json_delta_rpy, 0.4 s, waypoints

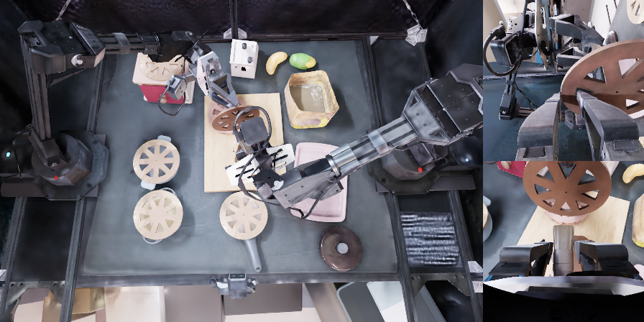R -14 -32 153, 67 26 -69, 37 -93 0, 24. L 81 0 201, -86 -52 1, -1 0 -100, 17. Camera -282 -15 874, 32 0 -95, -2 -100 -1

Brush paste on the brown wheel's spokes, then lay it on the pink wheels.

{"right": {"position": {"x": 20.6, "y": 11.7, "z": 32.3}, "rotation": {"roll": 2.3, "pitch": -4.2, "yaw": -2.1}, "grip": 0.00}, "left": {"position": {"x": -0.1, "y": 0.0, "z": 0.0}, "grip": 0.00}}
